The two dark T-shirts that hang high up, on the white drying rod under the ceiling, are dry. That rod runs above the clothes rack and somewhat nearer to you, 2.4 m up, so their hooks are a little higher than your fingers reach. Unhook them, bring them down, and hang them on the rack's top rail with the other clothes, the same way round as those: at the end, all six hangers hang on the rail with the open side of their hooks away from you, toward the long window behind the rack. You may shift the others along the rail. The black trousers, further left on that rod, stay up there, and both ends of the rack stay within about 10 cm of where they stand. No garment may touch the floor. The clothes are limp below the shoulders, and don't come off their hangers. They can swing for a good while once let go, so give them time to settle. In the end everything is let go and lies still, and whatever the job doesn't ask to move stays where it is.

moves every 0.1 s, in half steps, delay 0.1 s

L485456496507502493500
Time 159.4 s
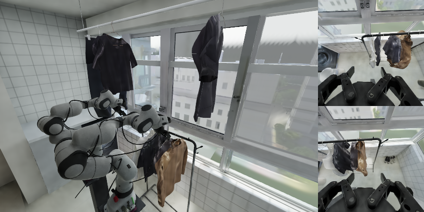C521 R515658472536586536573498431088e399616373 L410658567534587536574499432089e318617446

L468414492514502485500
L453374488522504478500
L441354480525504473500
L432350474527506472500
L432354471528506474500
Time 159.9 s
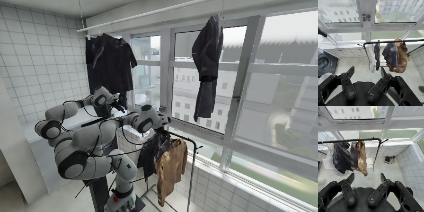C521 R515658472536586536573498431088e399616373 L405640568543579544573498432089e315623442

L432358471526506475500
L435362472526506475500
L437362475525506476500
L439362474525508476500
L443362473524508474500
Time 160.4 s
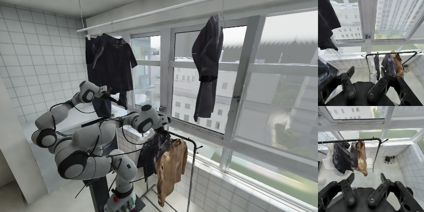C521 R515658472536586536573498431088e399616373 L392610565557559557572498430089e309636438

L448362473524510474500
L450360473524510472500
L452358475524510472500e479516512
L452356479526510470500e480508516
L453354484527510472500
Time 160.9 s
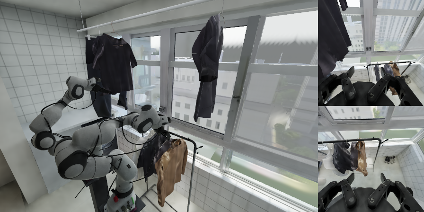C521 R515658472536586536573498431088e399616373 L382584561566539564570498428089e306641438

L451354488526508475500
L452354489526508475500
L452352496525508476500
L452352504525508476500
L450350512523506477500
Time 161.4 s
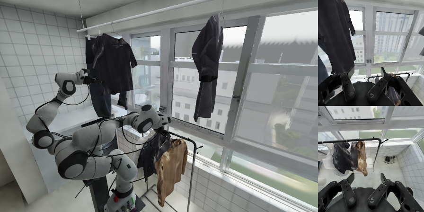C521 R515658472536586536573498431088e399616373 L372560559572519567569499427089e303640441

L450350519522504478500e490446546
L449350525521502481500e496438548
L448350530521500481500
L445350537519496482500
L444350542518496483500
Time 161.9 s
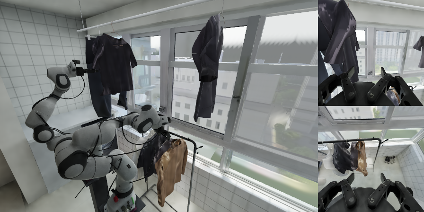C521 R515658472536586536573498431088e399616373 L360534561573499569569500427089e301634449

L444352552517494486500
L442354561515492487500
L448372562513492491500
L455388562512490492500
L460400558510490493500
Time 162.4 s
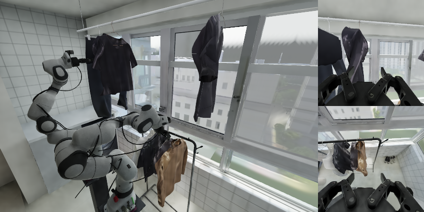C521 R515658472536586536573498431088e399616373 L348511568568486572572500431089e302623458

L460406556508490494500
L459408554509490496500
L459408554509490496500
L459410554509490496500
L459410554508488494500
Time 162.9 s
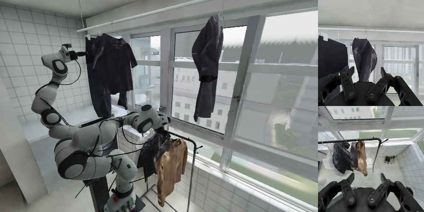C521 R515658472536586536573498431088e399616373 L340497577563480575576499435089e305613467

L459410554508488494500
L459408554509488496500
L472430541508490497500
L487452528504494499500
L496472515
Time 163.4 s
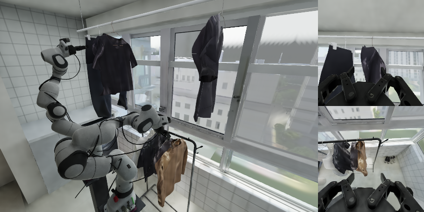C521 R515658472536586536573498431088e399616373 L333483585558474577580499440089e310606477

L497482507
L498488504
L499494506
L502496506
L503500505
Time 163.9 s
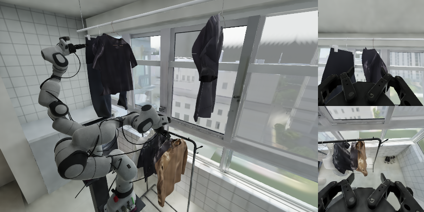C521 R515658472536586536573498431088e399616373 L333481586557473578581499441089e311604479

hold
hold
hold
hold
L518494517
L535488534
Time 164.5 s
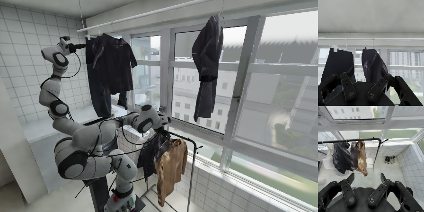C521 R515658472536586536573498431088e399616373 L333481587557474578581500441089e312603480

L552480549
L559472559
L560466563
L557462563503496498500
L554462562505496497500
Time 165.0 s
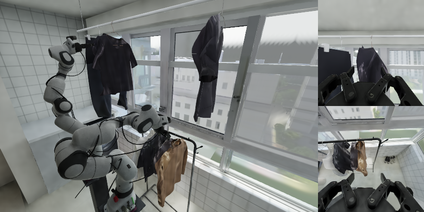C521 R515658472536586536573498431088e399616373 L345479597559477578580501440089e317599487

L552462559504496495500
L548464557504496495500
L541466554503498493500
L536468553503498493500
L533470553503500493500
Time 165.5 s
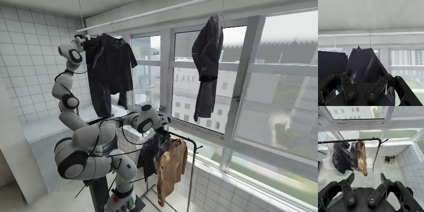C521 R515658472536586536573498431088e399616373 L355476607558477578581503441089e324595496

L522472540503500493500
L516474530503500493500
L506480515503500493460
L499486506503500493460
L494490502501500494460
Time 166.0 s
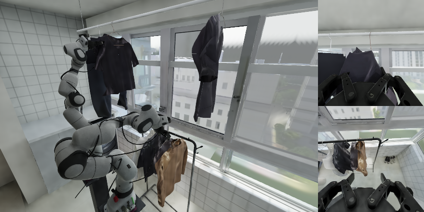C521 R515658472536586536573498431088e399616373 L360473613557476578581502441081e330593503

L491492501501500494460
L492494503501500494460
L493498504501502494460
L495498503501502494460
L495498503501500497460
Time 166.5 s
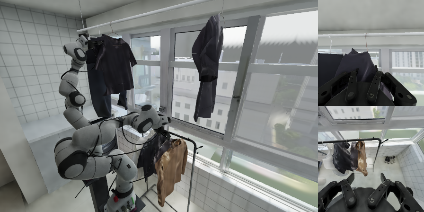C521 R515658472536586536573498431088e399616373 L359472613557475578581501441051e331593504

L497498502502500499460
hold
hold
hold
L501496497
